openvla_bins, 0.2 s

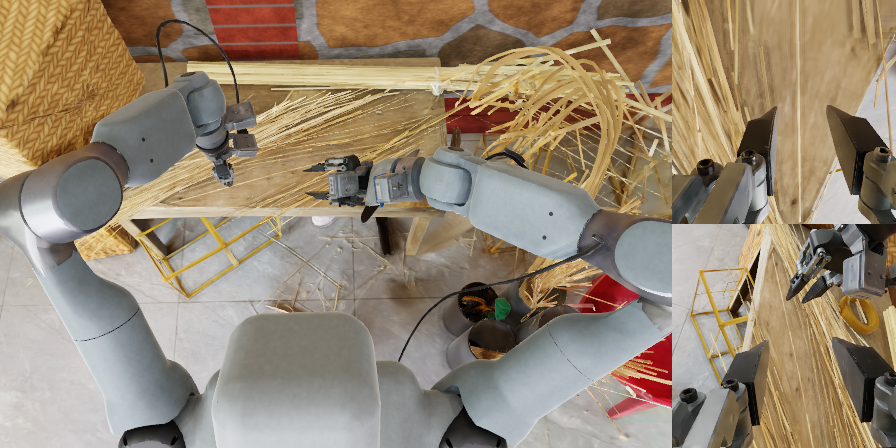R -52 -81 1070, -80 -3 60, -11 -97 -20, 41. L -237 -101 1222, 0 36 93, 29 90 -34, 30. Camera 1572, -1 -35 -93

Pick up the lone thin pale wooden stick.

128 128 128 128 128 128 100 129 130 135 128 128 126 75
